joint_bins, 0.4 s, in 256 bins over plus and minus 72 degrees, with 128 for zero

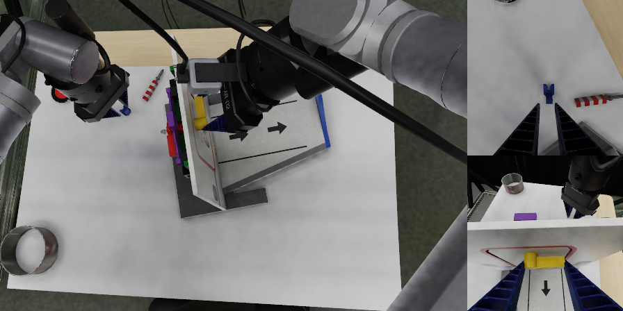R joints -80 -57 98 -80 26 -45 -12, 367 -63 210, -15 74 -65, 98 20 0, 55. L joints -51 13 -22 -44 27 78 14, 431 155 40, 3 6 -100, 81 -59 -1, 23. Camera 155 -203 856, 21 13 -97, 3 -99 -13

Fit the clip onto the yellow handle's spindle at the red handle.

128 128 128 128 128 128 128 34 126 126 128 137 128 122 130 54
